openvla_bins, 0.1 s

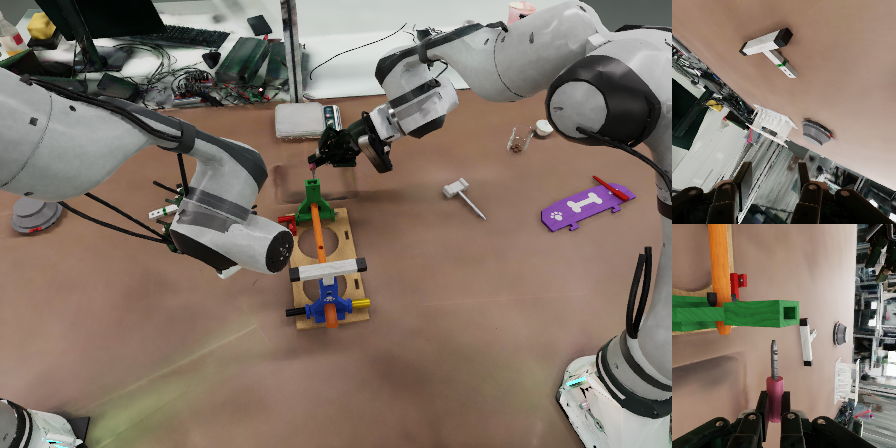R -51 -153 1047, -86 41 31, -49 -48 -73, 13. L -345 -23 883, -75 -18 63, -30 95 -10, 42. Camera 857, 0 -62 -79

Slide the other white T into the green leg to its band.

128 128 128 128 128 128 0 126 127 131 136 128 116 121
